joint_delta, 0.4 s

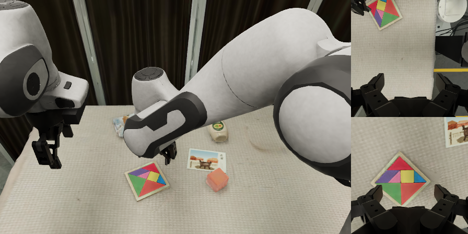R joints 5 16 28 -129 -13 142 17, 450 52 110, 1 -1 -100, -32 -95 1, 85. L joints -1 -40 1 -153 1 112 45, 329 252 304, -1 0 -100, -100 1 1, 85. Camera -49 12 784, 71 -3 -70, -1 -100 3

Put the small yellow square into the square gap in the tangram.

R497507502501500502496501
